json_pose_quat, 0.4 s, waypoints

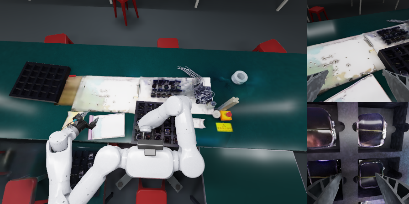R 207 81 55, 1 18 -98, 4 98 18, 49. L 247 403 316, 75 -32 -59, -37 -93 3, 83. Camera 41 -3 1231, 33 0 -94, 4 -100 1
{"right": {"position": [0.207, 0.081, 0.055], "rotation": [0.003, 0.018, 0.996, 0.092], "gripper": 0.049}, "left": {"position": [0.247, 0.403, 0.316], "rotation": [0.098, 0.875, -0.162, 0.445], "gripper": 0.083}}

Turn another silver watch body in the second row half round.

{"right": {"position": [0.207, 0.073, 0.057], "rotation": [0.003, 0.019, 0.996, 0.092], "gripper": 0.050}}
